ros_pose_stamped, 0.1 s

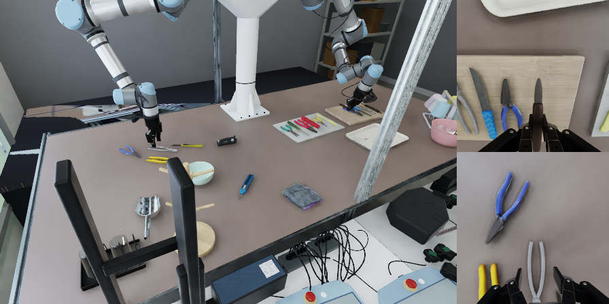R 206 -674 38, 0 1 -100, -78 63 0, 62. L 396 575 62, -33 3 -94, -8 -100 0, 19. Camera 1445 -870 789, -74 38 -56, 45 89 0
right_pose: {position: {x: 0.2063, y: -0.6739, z: 0.0385}, orientation: {x: -0.432, y: 0.902, z: 0.002, w: 0.002}}
right_gripper: {position: 0.0619}
left_pose: {position: {x: 0.3965, y: 0.5751, z: 0.0618}, orientation: {x: -0.985, y: 0.038, z: 0.170, w: 0.009}}
left_gripper: {position: 0.0186}

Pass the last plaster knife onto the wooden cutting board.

right_pose: {position: {x: 0.2045, y: -0.6797, z: 0.0356}, orientation: {x: -0.433, y: 0.901, z: 0.002, w: 0.000}}
right_gripper: {position: 0.0614}
left_pose: {position: {x: 0.3964, y: 0.5749, z: 0.0619}, orientation: {x: -0.985, y: 0.038, z: 0.170, w: 0.009}}
left_gripper: {position: 0.0004}
